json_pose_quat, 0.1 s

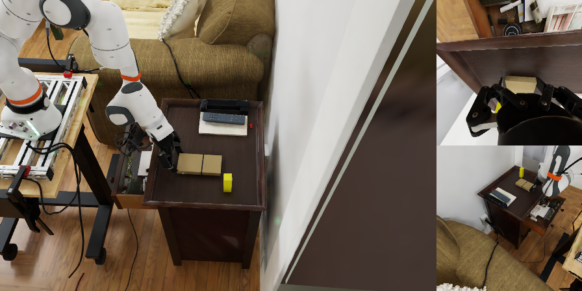R 530 -98 17, 38 -21 -90, 11 98 -18, 88. Camera 731 -840 1141, -4 60 -80, 100 7 0
{"arm": {"position": [0.530, -0.098, 0.017], "rotation": [0.197, 0.038, 0.974, -0.100], "gripper": 0.088}}

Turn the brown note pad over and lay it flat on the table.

{"arm": {"position": [0.533, -0.098, 0.011], "rotation": [0.198, 0.036, 0.977, -0.068]}}
